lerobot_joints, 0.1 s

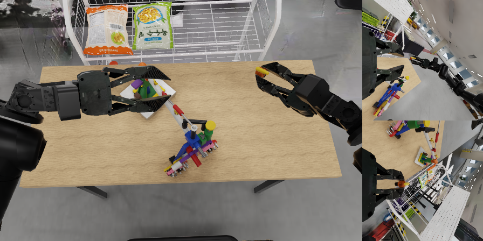R joints -2 -64 13 -122 -27 26 17, 540 -216 237, 75 51 -42, 66 -58 47, 21. L joints -17 40 -12 -123 12 11 -63, 436 33 355, 21 -93 -30, -81 1 -59, 29. Camera 157 10 846, 38 -2 -92, -3 -100 0
{"right_j1.pos": -2.1, "right_j2.pos": -64.0, "right_j3.pos": 12.8, "right_j4.pos": -122.4, "right_j5.pos": -27.2, "right_j6.pos": 25.5, "right_j7.pos": 16.8, "right_grip.pos": 23, "left_j1.pos": -16.8, "left_j2.pos": 39.7, "left_j3.pos": -12.2, "left_j4.pos": -123.0, "left_j5.pos": 12.4, "left_j6.pos": 10.5, "left_j7.pos": -62.7, "left_grip.pos": 31}

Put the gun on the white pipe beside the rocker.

{"right_j1.pos": -5.9, "right_j2.pos": -65.7, "right_j3.pos": 14.3, "right_j4.pos": -124.9, "right_j5.pos": -26.3, "right_j6.pos": 28.2, "right_j7.pos": 19.6, "right_grip.pos": 0, "left_j1.pos": -22.6, "left_j2.pos": 37.0, "left_j3.pos": -16.8, "left_j4.pos": -120.8, "left_j5.pos": 10.9, "left_j6.pos": 12.1, "left_j7.pos": -63.5, "left_grip.pos": 30}
